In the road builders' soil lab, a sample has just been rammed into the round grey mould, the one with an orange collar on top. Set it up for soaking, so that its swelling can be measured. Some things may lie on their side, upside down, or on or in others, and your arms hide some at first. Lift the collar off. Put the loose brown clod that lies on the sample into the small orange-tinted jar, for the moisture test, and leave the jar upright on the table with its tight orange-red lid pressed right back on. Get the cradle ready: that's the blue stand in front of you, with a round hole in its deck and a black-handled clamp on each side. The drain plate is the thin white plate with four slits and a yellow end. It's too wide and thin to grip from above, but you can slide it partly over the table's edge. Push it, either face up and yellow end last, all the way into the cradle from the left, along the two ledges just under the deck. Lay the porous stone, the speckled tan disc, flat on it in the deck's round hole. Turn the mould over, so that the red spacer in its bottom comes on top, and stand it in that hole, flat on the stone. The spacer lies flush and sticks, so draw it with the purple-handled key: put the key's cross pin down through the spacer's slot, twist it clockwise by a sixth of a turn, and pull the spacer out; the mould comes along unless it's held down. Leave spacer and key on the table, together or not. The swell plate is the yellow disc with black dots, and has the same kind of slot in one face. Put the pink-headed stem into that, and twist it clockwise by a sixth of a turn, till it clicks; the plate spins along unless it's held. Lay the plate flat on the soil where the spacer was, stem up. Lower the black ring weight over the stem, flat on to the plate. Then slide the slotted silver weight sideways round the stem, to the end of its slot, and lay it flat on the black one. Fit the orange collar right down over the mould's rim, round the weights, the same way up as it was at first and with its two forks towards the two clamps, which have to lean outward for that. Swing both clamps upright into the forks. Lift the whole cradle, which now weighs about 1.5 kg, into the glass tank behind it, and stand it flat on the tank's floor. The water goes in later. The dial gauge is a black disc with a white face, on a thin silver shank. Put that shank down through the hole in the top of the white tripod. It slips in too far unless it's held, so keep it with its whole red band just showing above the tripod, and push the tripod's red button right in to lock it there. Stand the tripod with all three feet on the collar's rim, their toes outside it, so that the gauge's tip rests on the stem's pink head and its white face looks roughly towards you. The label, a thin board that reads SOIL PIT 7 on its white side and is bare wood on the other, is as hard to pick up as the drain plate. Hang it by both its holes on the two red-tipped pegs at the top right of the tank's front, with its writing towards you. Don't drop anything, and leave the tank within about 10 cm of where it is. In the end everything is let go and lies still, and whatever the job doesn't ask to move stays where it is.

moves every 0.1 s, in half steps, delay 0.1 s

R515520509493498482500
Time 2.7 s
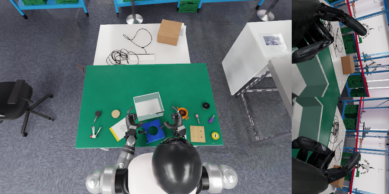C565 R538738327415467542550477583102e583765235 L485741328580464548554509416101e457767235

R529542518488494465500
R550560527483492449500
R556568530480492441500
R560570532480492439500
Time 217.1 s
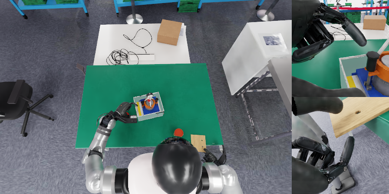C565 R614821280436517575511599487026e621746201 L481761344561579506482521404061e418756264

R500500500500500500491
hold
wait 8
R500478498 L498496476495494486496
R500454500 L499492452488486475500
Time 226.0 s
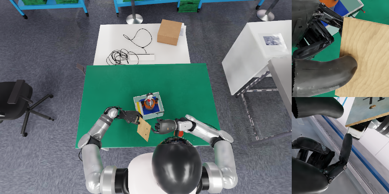C565 R513739306420547538440436452028e616744286 L491755318545536418433453442001e415741282

Re509482513
hold
hold
hold
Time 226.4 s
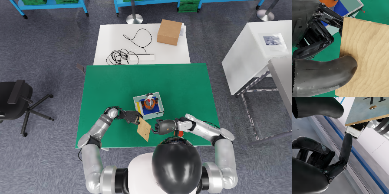C565 R513738306421547538439439449028e616741288 L491755318546536418433453442001e415741282

hold
hold
hold
R488506505
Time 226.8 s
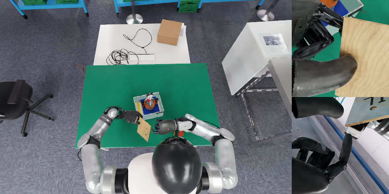C565 R513739306421547538439439449028e616741288 L491755318546536418433453442001e414741282

R477512510
R468514508500502500500
R468512508e484478527
R470512508e486474531
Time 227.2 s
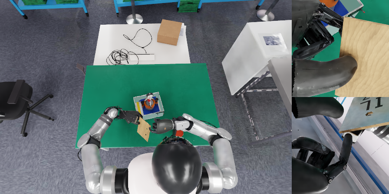C565 R509741308421547539438439450028e613742289 L491755318546536418433453442001e414741282

R475512510
R484506503500500500470
R494500498500500500470
R498500498500500500491
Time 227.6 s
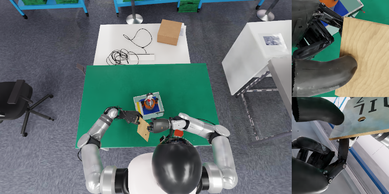C565 R505743310422548540438440450007e610739293 L491755318546536418433453442001e414741282

hold
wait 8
L500500502500500500540
L502500502500500500540
L502502502500500500524
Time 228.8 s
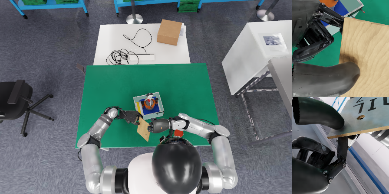C565 R505743309422548540438440450003e610739293 L491755318546535418433453442023e414740283

L500502500500500502505
L486490527
L471476552
Re505490508 L437480554516486499516e462460508
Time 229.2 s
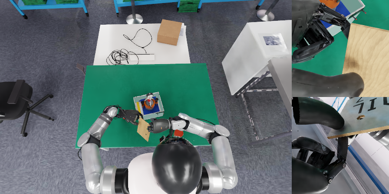C565 R505743309422548540438440450003e610739293 L489754322545535418433452443035e413739283

Re505490508 L410490540530474498516e426470471
R519510511490514499500 L379510516540462499529
R533524520476528500500 L371520496548458499523
R548540525462538498500 L371526486546458499531
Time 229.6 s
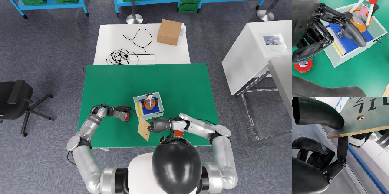C565 R506744311424550542435437458003e612739292 L470752329561552440447472420062e401734276

R552546527456544499500 L379524486544458499522
R554548529454548499500 L407522488532468500520
R554550527452548499500e530530444 L433520488520480501512
R552550527454548499500e523528446 L470510494510490499506
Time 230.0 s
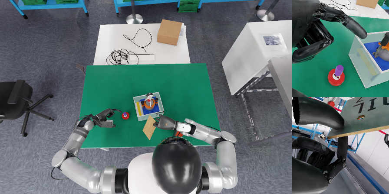C565 R517753317439564546428431501003e620744283 L449756327573564475469498405093e387732258

R552550527452548499500 L490504497
R552550527454548499500
R552552529454548499500
R550558531454546499500
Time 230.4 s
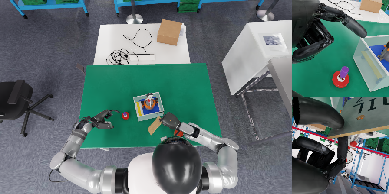C565 R527763323455580540437440549003e623749273 L447757326574564478472500404095e386731255

R550560535454548499500
R552566537454548499500
R552568537454548499500
R537570550458544497500
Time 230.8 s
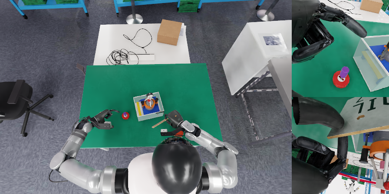C565 R538775330466591524460463584003e621752268 L446757327574564479472500404095e386731255

R520568563464538498500e436526506
R502546558476526500500e435522512
R491528545484516501500
R492512525494506500500
